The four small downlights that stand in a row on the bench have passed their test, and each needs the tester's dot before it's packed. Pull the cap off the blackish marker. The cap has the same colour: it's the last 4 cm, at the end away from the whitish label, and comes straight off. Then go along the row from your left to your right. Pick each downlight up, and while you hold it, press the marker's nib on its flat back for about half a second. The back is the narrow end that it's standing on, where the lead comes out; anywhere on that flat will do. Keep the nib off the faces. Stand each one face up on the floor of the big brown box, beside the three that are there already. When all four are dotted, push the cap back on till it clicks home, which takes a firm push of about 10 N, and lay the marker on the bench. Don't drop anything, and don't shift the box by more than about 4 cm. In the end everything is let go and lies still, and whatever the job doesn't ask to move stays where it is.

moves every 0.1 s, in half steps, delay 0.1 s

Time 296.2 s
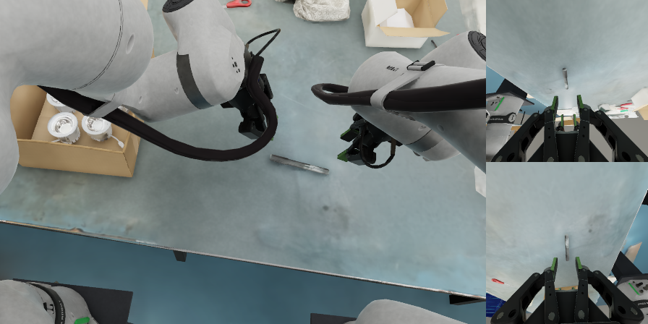C565 R568680345476597506477500403040e571547248 L530681355549586489523500597040e444554286

R497502503
R497502503
R497502503 L502504501
R499502502 L505504503
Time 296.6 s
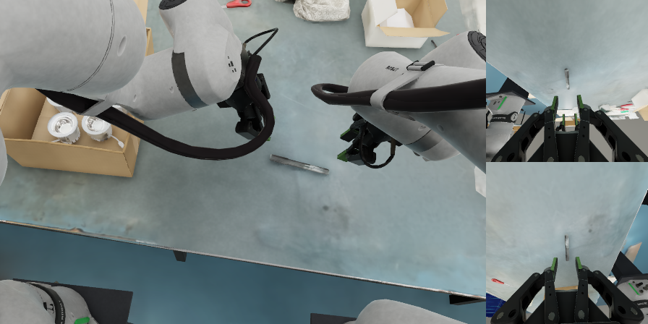C565 R568681345476597506478500403040e571547248 L528680354549587488523500597040e443553285

R499502502 L505504503
R499502502 L505504503
R499502502 L505504503
R499502502 L505504503
R499502504 L505504503
R499500504 L505504503
R499500504 L505504503
R499500504 L505502503
L506500505
L506500505
L506498505
L503500503
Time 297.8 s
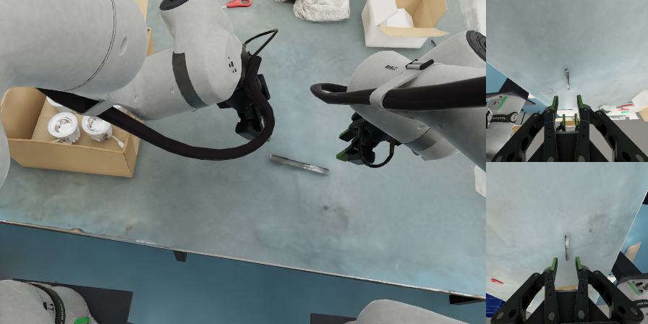C565 R568681346475597505478500402040e571547249 L528680354548587488523501597040e444554285

hold
hold
hold
hold
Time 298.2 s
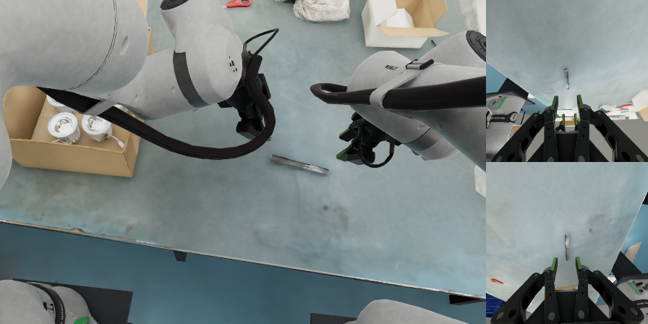C565 R568681346475597505478500402040e571547249 L529680354549587488523501597040e444554285

hold
hold
hold
hold
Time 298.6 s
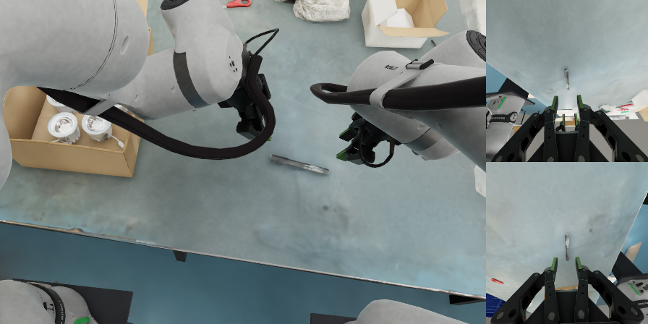C565 R568681346476597506478500403040e571547249 L529681354549587488523501597040e444554285

hold
hold
hold
hold
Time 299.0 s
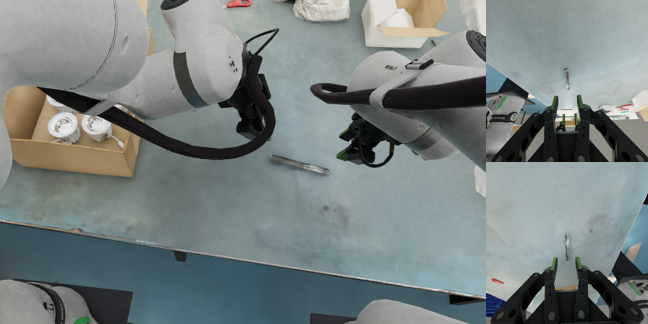C565 R568681346476597506478500403040e571547249 L529681354549587488523501597040e444554285

hold
hold
hold
hold
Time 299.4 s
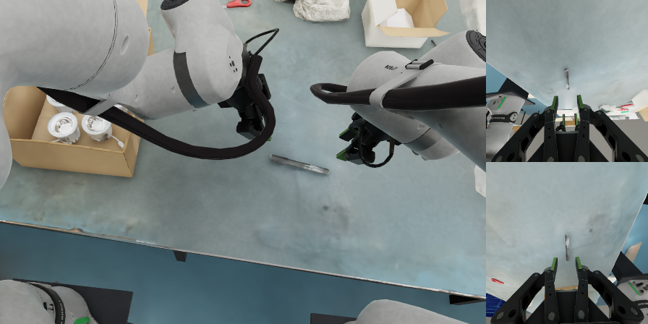C565 R568681346476597506478500403040e571547249 L529681354549587488523501597040e444554285

done
